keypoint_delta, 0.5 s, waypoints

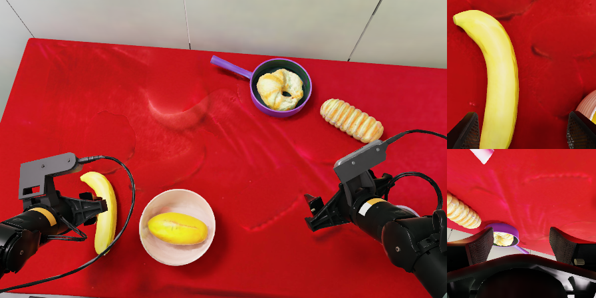R 195 702 187, -24 83 50, -88 3 -47, 76. L -263 720 159, 18 91 38, 96 -25 13, 57. Camera 863, 0 93 36, 100 0 0

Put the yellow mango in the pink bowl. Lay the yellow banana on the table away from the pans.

R502498499501498506494500500 L501500501503499499494501498
